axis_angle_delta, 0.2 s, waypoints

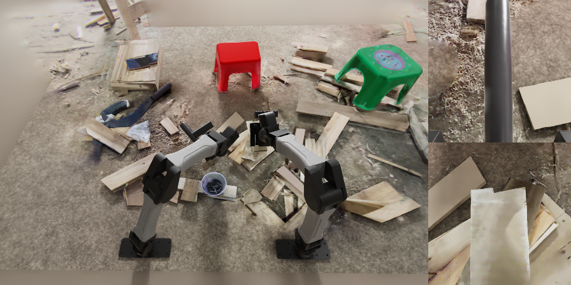R 438 -169 92, 65 9 -75, 9 -100 -5, 61. L 390 66 72, 56 41 -72, 62 -78 4, 29. Camera -154 13 986, 55 2 -83, 1 -100 -2

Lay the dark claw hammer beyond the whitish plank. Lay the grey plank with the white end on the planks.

right position: 0.5 0.3 -1.7; rotation: -0.43 0.25 -0.87 4.1; gripper: 4.9
left position: -1.2 0.7 -2.9; rotation: 0.77 0.62 0.14 3.4; gripper: 1.0
